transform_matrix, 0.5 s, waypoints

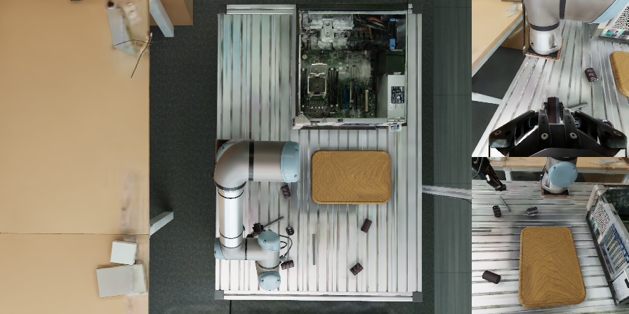R 96 -280 67, -11 45 -89, 98 22 -1, 29. Camera 52 -37 2010, -2 2 -100, 100 1 -2
matrix: -0.191 0.975 -0.110 0.096 0.867 0.220 0.448 -0.280 0.461 -0.009 -0.887 0.067; gripper: 0.029

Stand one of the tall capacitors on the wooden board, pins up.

matrix: 0.535 0.807 0.249 0.210 0.734 -0.590 0.337 -0.261 0.419 0.003 -0.908 0.091; gripper: 0.000
